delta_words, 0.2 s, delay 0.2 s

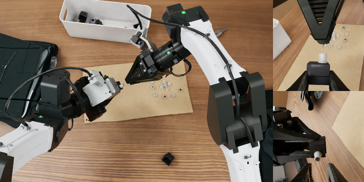R -27 761 385, -80 51 -31, 39 84 37, 22. L -77 782 368, 70 46 55, 48 26 -84, 25. Camera 910, -2 91 42, 100 2 0

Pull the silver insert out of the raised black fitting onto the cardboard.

R left 6 down 1 near 2 tipaway 0 open 1 L up 1 tipaway 0 close 25
